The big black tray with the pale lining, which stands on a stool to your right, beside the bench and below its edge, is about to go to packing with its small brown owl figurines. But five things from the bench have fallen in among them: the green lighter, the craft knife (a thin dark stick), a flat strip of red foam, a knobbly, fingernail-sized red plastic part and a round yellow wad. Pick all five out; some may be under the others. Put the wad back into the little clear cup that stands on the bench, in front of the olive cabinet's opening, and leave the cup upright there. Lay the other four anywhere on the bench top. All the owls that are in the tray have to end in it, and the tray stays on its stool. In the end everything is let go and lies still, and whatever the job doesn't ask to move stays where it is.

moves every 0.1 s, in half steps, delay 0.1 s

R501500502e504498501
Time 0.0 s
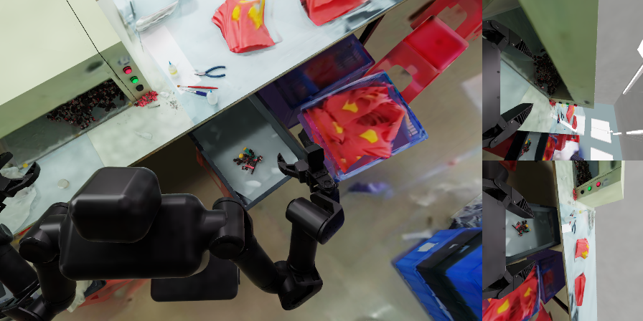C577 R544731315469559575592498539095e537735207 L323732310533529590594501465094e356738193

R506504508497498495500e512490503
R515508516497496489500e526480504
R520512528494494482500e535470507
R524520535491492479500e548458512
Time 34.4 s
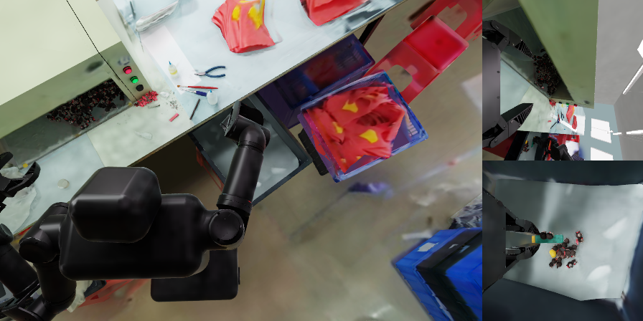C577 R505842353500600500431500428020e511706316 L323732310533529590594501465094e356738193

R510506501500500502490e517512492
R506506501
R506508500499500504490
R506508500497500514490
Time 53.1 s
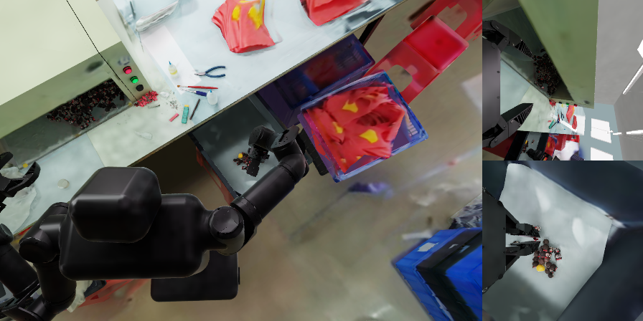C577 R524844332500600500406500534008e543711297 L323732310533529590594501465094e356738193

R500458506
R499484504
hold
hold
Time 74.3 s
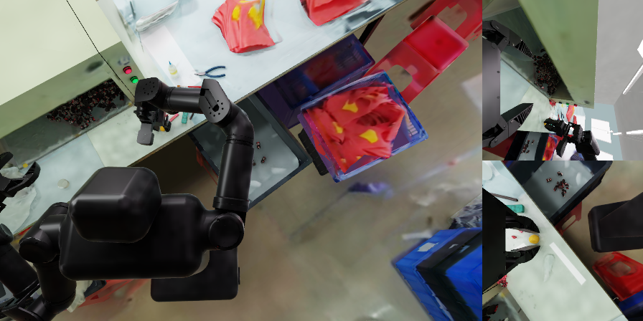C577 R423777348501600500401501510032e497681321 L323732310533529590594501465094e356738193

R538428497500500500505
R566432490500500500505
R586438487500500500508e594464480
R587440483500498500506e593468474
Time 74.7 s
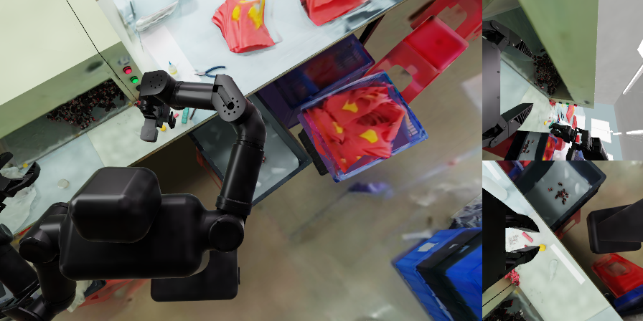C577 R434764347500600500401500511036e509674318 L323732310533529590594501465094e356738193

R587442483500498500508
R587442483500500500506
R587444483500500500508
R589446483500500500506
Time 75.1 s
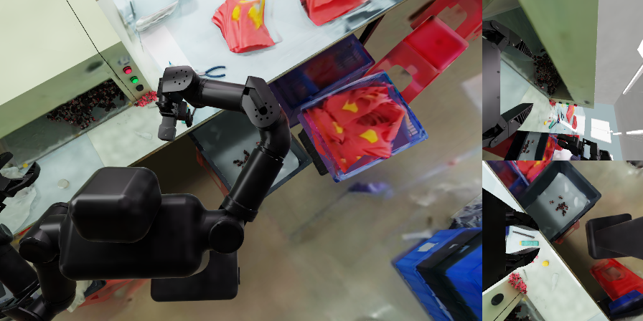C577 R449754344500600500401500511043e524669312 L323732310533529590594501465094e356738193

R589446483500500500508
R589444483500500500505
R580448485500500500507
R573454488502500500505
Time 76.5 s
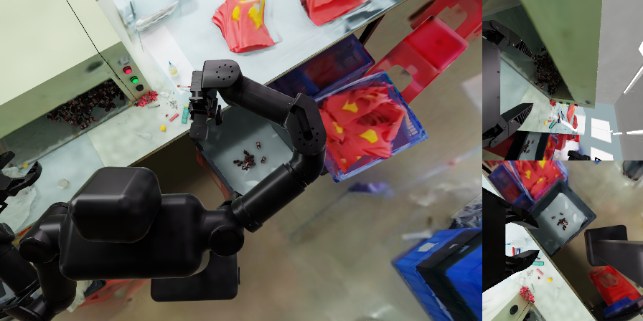C577 R474738340500600501401500511055e544664297 L325734312534529589594500465094e356740194

L552562548494510490500e504530532
L568570558492512490500e506534541
L585576565490514489500e507538547
L604574570490518491500e509540554
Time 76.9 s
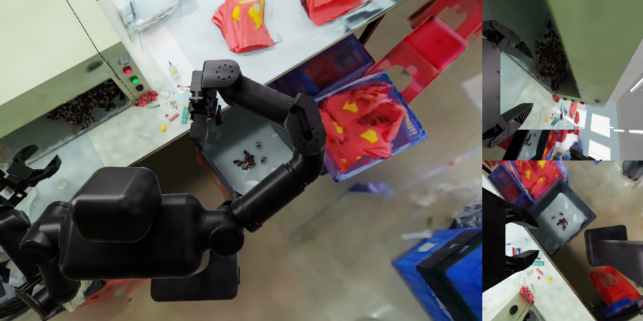C577 R475738340500600501401500511055e544664297 L335748321541533585591493459094e357745201

L620572572491522494500e510540558
L634564573491524496500e511538563
L646556568492524498500e513536565
L656546562494526500500e514532566
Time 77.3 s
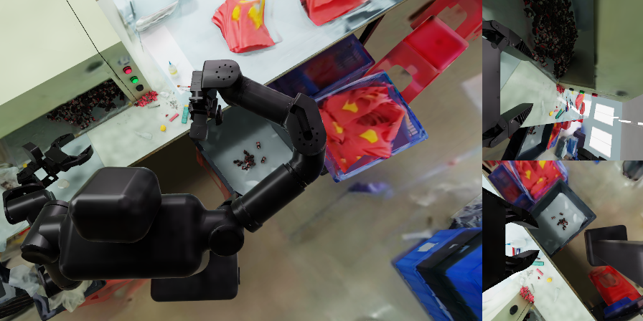C577 R475738340500600501401500511055e544664297 L359762335553538576584487448094e359753212

L658538552495528503500e516528566
L658528546496528507500e516526566
L652518536498528510500e515522564
L644510526501526511500e514516557
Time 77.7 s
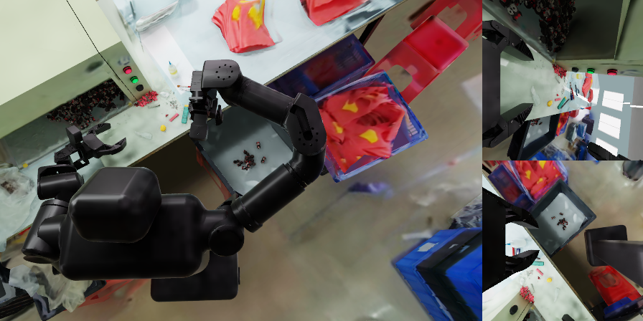C577 R475738340500600501401500511055e544664297 L389770345564543564574488434094e362758224

L630506516503524511500e514512549
L615504508503522511500e514510545
L596500504503518511500e511508540
L578498501504514509500e509506531
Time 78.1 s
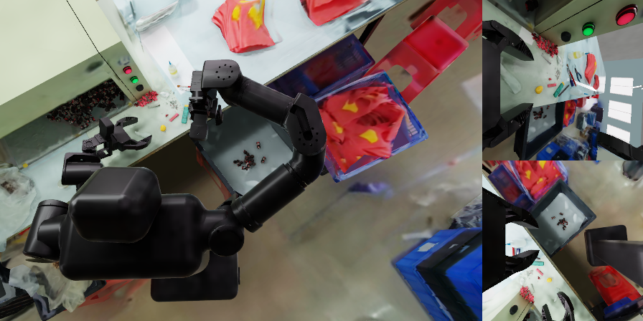C577 R475738340500600501401500511055e544664297 L413771348569548554564496423094e365761234

L556498500502510507500e506504524
L533500500501506504500e502502515
L512502501e500500506
hold
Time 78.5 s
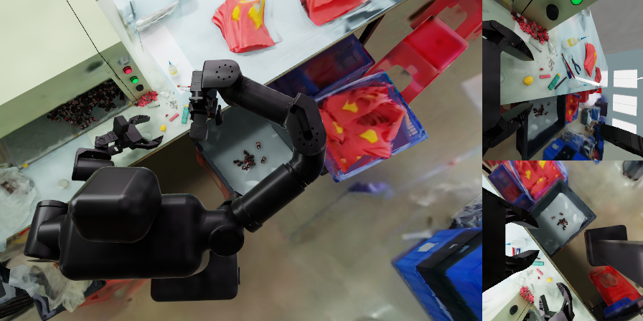C577 R475738340500600501401500511055e544664297 L423771348570550551559499419094e366762238

hold
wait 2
L500504502500500500485
L501506502502500500485
L501506502500500500487
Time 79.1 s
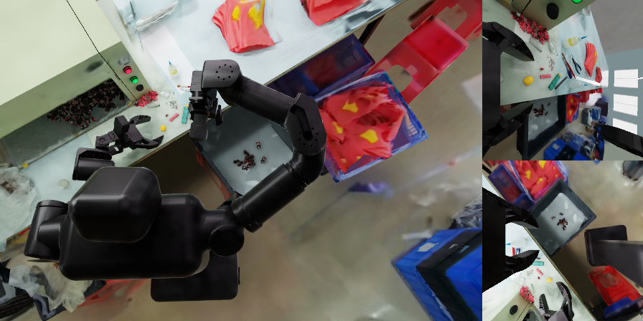C577 R475738340500600501401500511055e544664297 L422772349570550551559500419089e366762239

L504508501500500500478e471494507
L503508503500500500483e467494508
L500508502500502502487
L504506501498502500479
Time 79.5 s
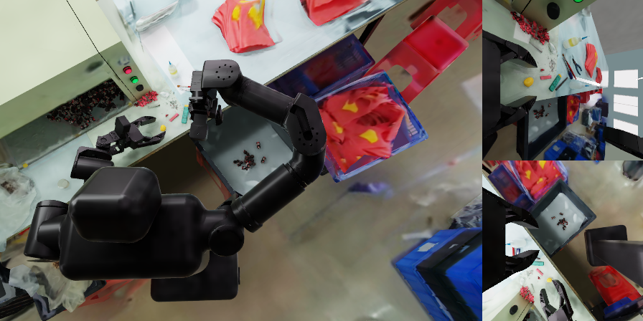C577 R475738340500600501401500511055e544664297 L423773350570550551559500419064e362761239

L504508501500500500484
L506508501500500500488
L504508501498500500485e478494505
L504508501499500498488e476494506
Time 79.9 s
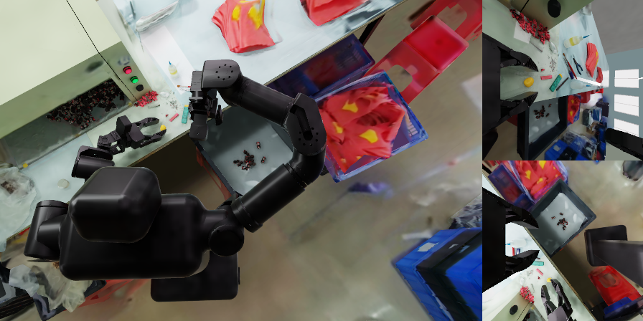C577 R475738340500600501401500511055e544664297 L423774350570550551559500419048e362761240

L500510502500502500491
L502510500
L502510499
L502510499
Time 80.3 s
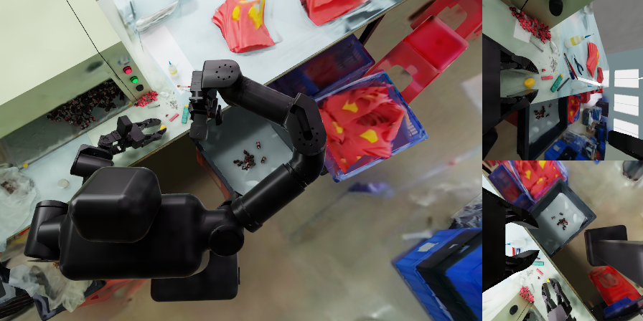C577 R475738340500600501401500511055e544664297 L423776351570550551559500419038e359760240

L502510499
L502510499e486496499
L502510499e482494499
L500512498
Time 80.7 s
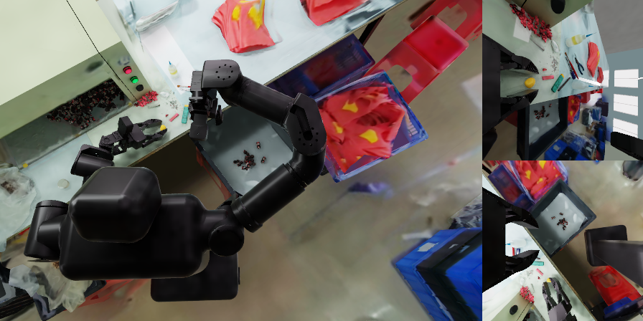C577 R475738340500600501401500511055e544664297 L423778351570550551559500419038e358760240

L502510499
L500512498
L500500500
L500500500500500500500
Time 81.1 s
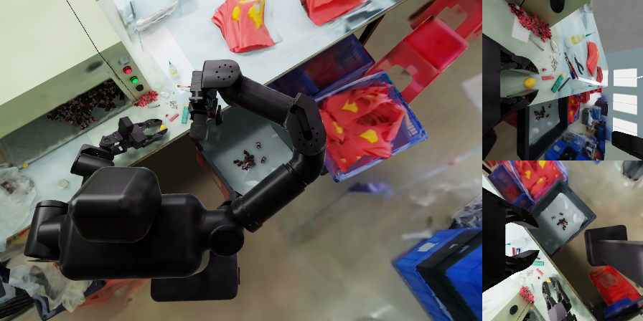C577 R475738340500600501401500511055e544664297 L424778351571549551558500419038e357759240

hold
hold
L500500500
hold
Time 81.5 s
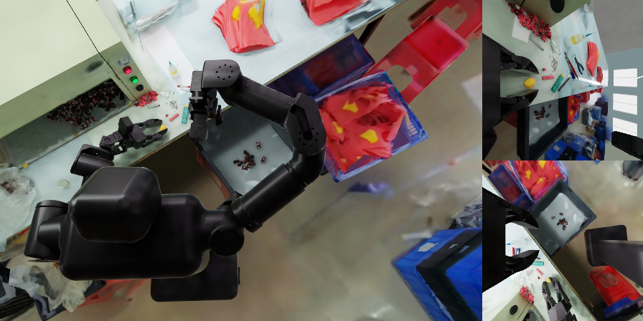C577 R475738340500600501401500511055e544664297 L424778351571549551558500419038e357759240

L500500500500500500467
L500500500500500500467
L498500500500500500476
L498500500500500500489
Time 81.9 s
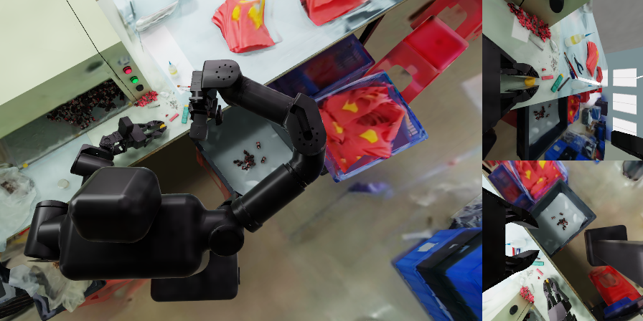C577 R475738340500600501401500511055e544664297 L424778351571549551558501419017e357759240

L500500500500500500490
L500502500500500500490
L500490498
L498480500
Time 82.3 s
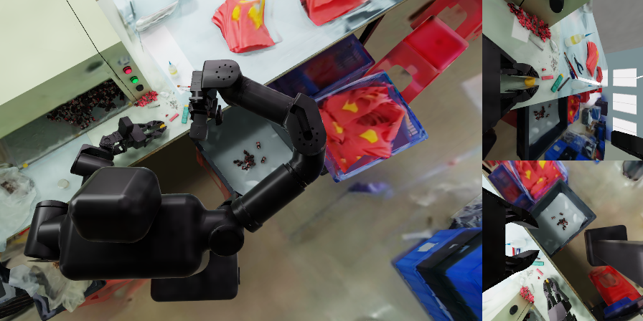C577 R475738340500600501401500511055e544664297 L424778351571549551558501419017e356759240

L495454497
L491430494
L478412480
L465408466
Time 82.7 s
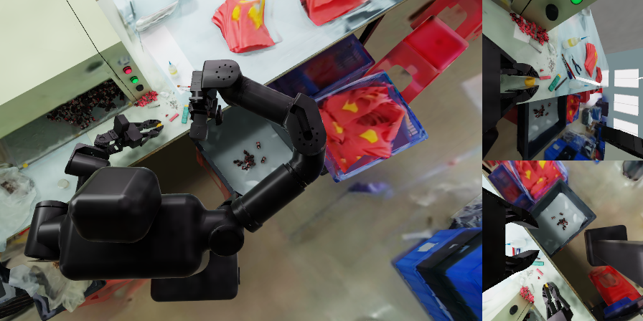C577 R475738340500600501401500511055e544664297 L422769349570550551559500419017e355759242

L454412460
L451418457
L463438468
L474454479
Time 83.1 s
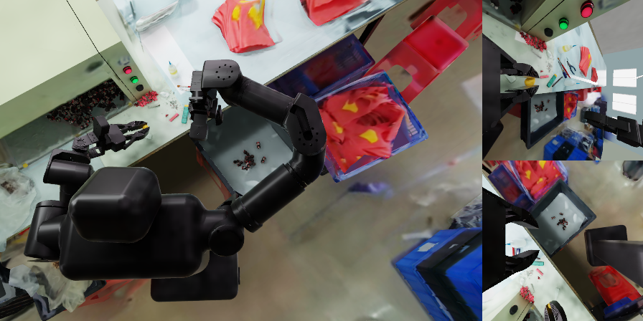C577 R475738340500600501401500511055e544664297 L412753341570550551559500419017e350757241

L491478487
L499488496
L502496499
L504494499
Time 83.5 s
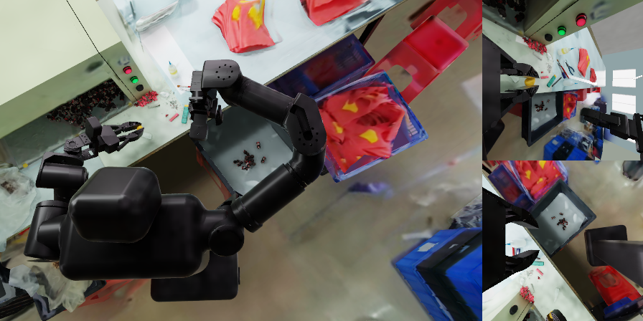C577 R475738340500600501401500511055e544664297 L410750339570550551559500419017e348756240

L504494499
L504494499
L502496499
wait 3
L492502500498498500490e500500498
L464510497496492501490e500500484
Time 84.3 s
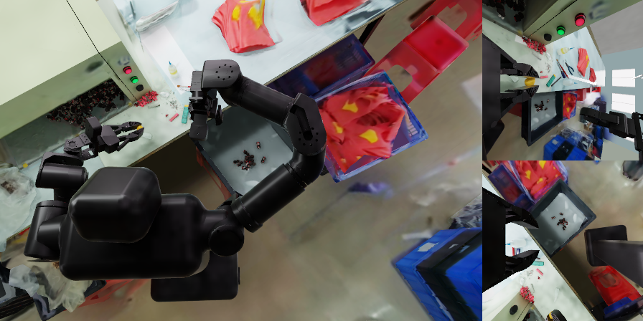C577 R475738340500600501401500511055e544664297 L410750339570549551559501419017e348756240

L426522492491482504490e503498464
L389534480484474504490e506496444
L362542465480468505490e506492427
L338548447477462509490e507484413
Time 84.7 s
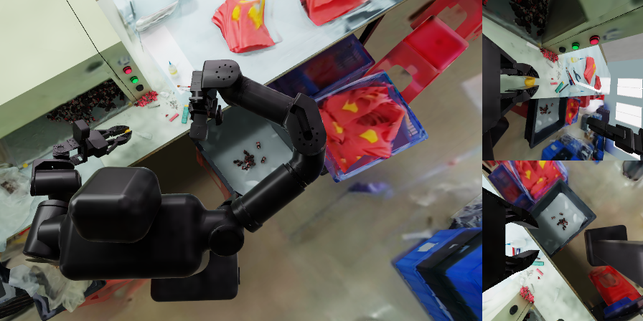C577 R475738340500600501401500511055e544664297 L391756335561556556570495429017e349755230

L324548423474458512490e507476405
L317544398471454515490e509468399
L322534381471454517490e511460400
L335518368473456518490e512454402
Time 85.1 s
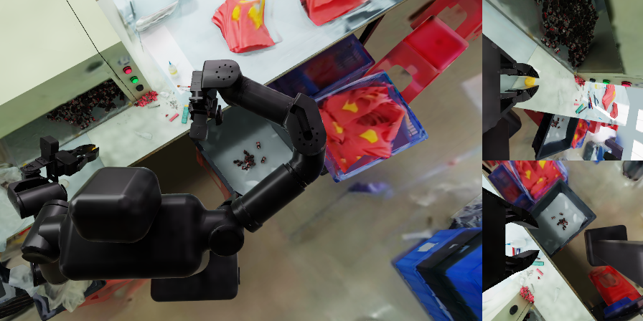C577 R475738340500600501401500511055e544664297 L360763319541570559587491451017e350750214

L352504366475460518490e512448410
L376492372477464519490e509448422
L400484388479470517490e507454438
L429482414484478513490e505462456
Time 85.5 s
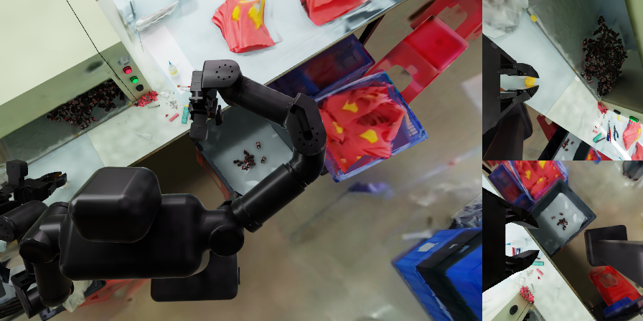C577 R475738340500600501401500511055e544664297 L333763294517583553597496476017e353741198

L457488448492486508490e502476474
L481494477497494503490e503490488
L496498493
hold
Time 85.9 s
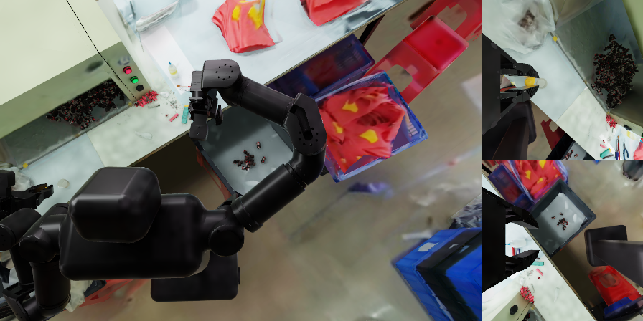C577 R475738340500600501401500511055e544664297 L325761285508586550599500484017e354737193

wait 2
L502508507
L506514516
L507516522e477498511
L507516522e476498513
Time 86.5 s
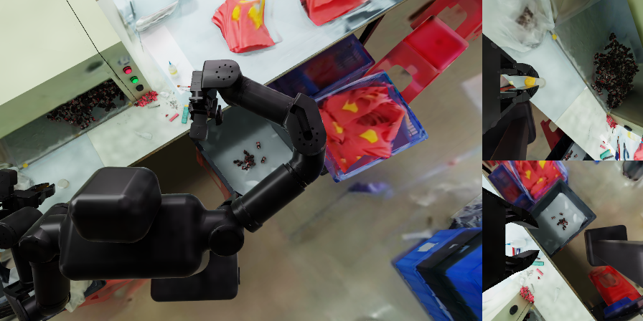C577 R475738340500600501401500511055e544664297 L326763287508586550599500484017e353737193

L507516520
L511516521
L509518521
L506520518
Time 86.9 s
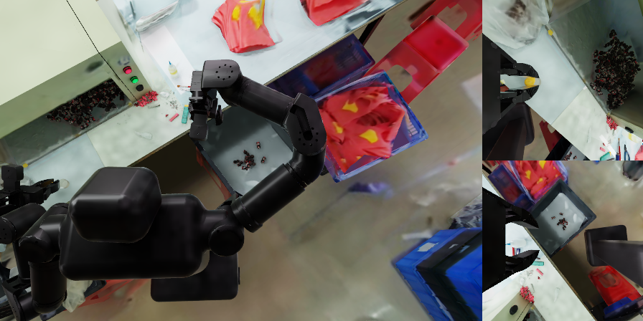C577 R475738340500600501401500511055e544664297 L328766291508586550599500484017e350738195

L503522513
L501524511
L500522506
L501518502
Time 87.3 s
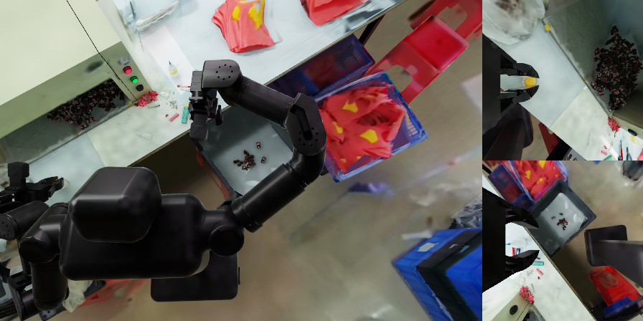C577 R475738340500600501401500511055e544664297 L329770293509586550599500484017e351740197

L500510500498498501520e513512507
L498506500498498501520e506510508
L503504503500500498516
L500502500500500498506
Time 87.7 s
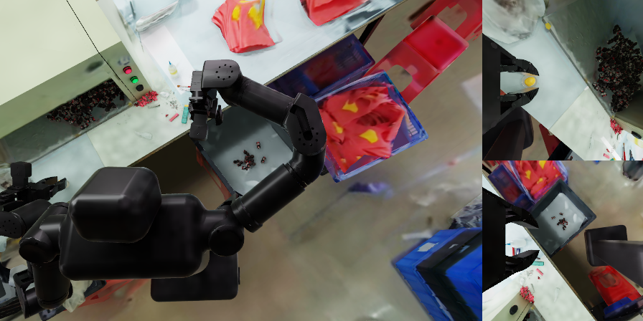C577 R475738340500600501401500511055e544664297 L329771293508587549599500484031e352741198

hold
hold
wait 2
L498478500502500500500
L498456500504500499500
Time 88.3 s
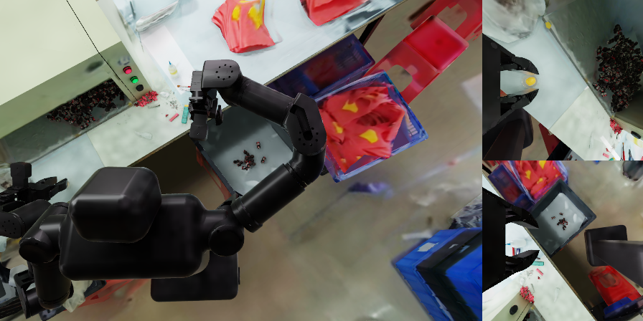C577 R475738340500600501401500511055e544664297 L329771293508587549599499484035e353742198

L496428491516500500512
L497412481527500499512
L492416475528498497517
L489426477525496498511
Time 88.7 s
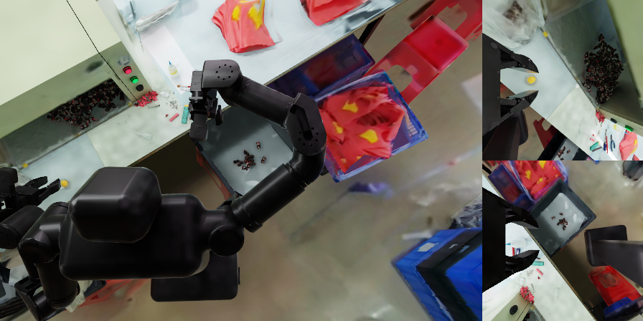C577 R475738340500600501401500511055e544664297 L329758291511580559599499483045e358743197

L491458485514498501507e527502492
L495484495e503492488
L495498497
L500498500
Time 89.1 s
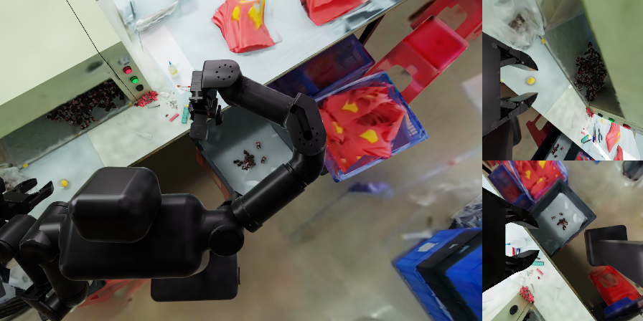C577 R475738340500600501401500511055e544664297 L328750288511574566599500484054e365745196

hold
hold
hold
hold
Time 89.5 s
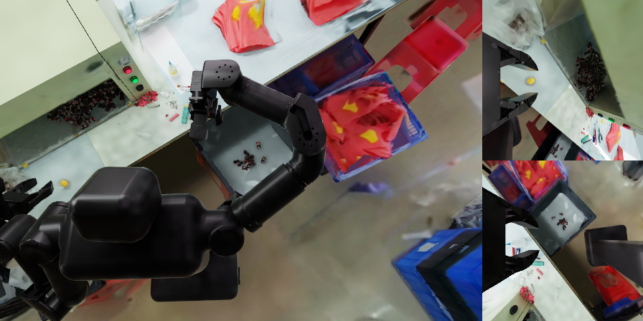C577 R475738340500600501401500511055e544664297 L328750288511574566599500484054e364745196

hold
hold
hold
hold
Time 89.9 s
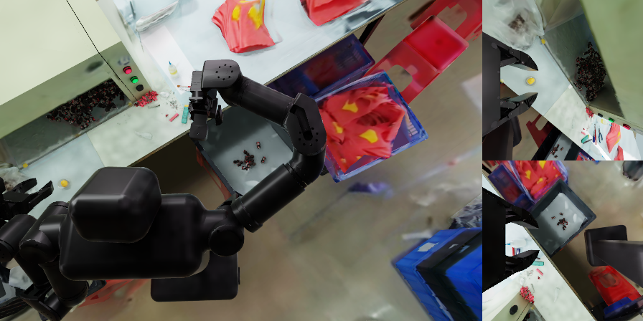C577 R475738340500600501401500511055e544664297 L328750288511574566599500484054e364744196

hold
hold
hold
hold
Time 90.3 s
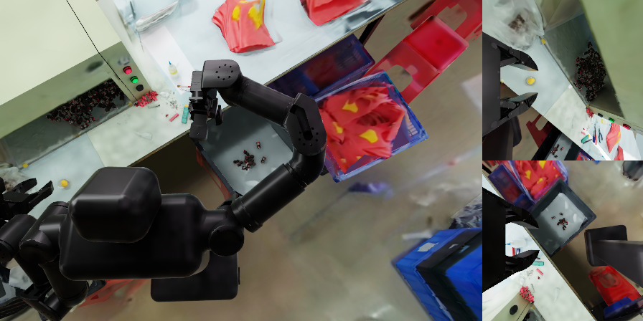C577 R475738340500600501401500511055e544664297 L328750288511574566599500484054e364744196

done
